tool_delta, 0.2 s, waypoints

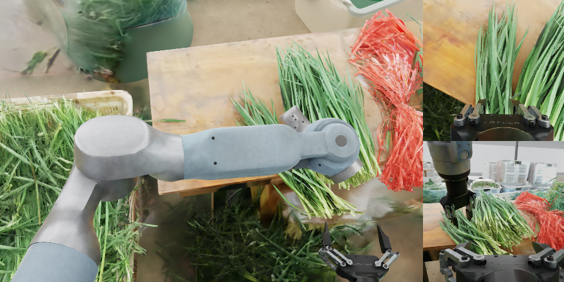R 290 800 235, 6 29 96, 100 -2 -6, 104. L 189 857 418, -2 92 39, 81 -21 55, 39. Camera 913, 0 88 47, 100 0 0

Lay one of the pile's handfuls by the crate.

L500498507500500500499
